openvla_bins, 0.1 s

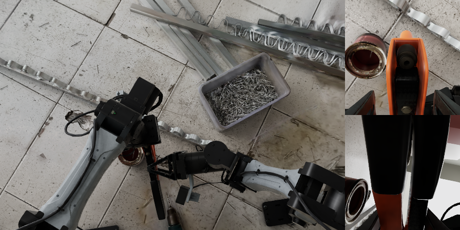R -48 139 895, -98 14 14, -15 -3 -99, 37. L -74 59 879, 14 22 96, 97 -21 -9, 56. Camera 1049, 0 -21 -98

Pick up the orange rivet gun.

128 128 128 128 128 128 0 128 128 129 128 128 128 141
